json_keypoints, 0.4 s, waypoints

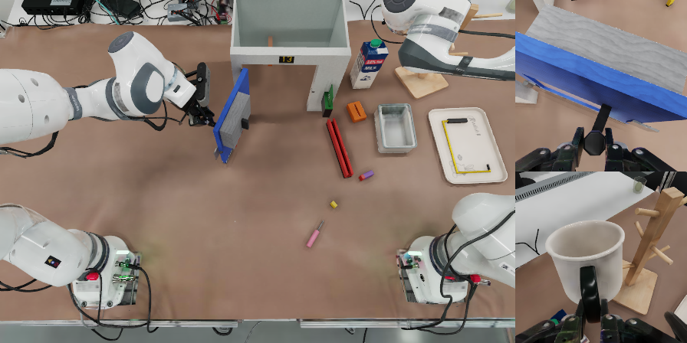R 664 -438 302, 48 -45 -75, -62 -78 6, 17. L 402 182 210, -1 -42 -91, -100 -4 3, 23. Camera -89 21 1043, 35 1 -94, 0 -100 -1
{"right": {"points": [606.3, -383.9, 392.3, 675.8, -423.5, 301.0, 653.0, -452.0, 303.3]}, "left": {"points": [403.1, 232.3, 319.2, 380.5, 181.6, 210.7, 423.4, 183.3, 209.4]}}

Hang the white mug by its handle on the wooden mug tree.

{"right": {"points": [659.1, -441.1, 295.2, 729.0, -461.9, 199.3, 721.1, -480.5, 199.7]}, "left": {"points": [410.6, 242.0, 319.8, 400.7, 192.8, 210.3, 420.6, 193.8, 209.9]}}
